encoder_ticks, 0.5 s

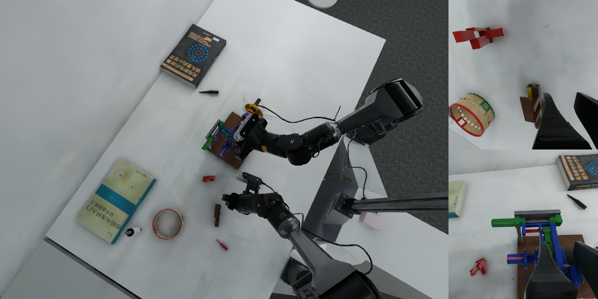R joints 54 113 -92 -54 54 87, 408 13 185, 76 -5 -64, -9 -100 -2, 33. L joints -28 95 -46 32 35 21, 307 202 54, 37 18 -91, -90 -19 -40, 31. Camera 321 237 876, 13 -22 -97, -87 -49 0
2660,3334,1007,1429,2660,3042,33,1724,3129,1521,2412,2451,2283,31

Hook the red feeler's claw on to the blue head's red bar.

2660,3334,1007,1429,2660,3042,33,1651,3187,1474,2598,2478,2546,31
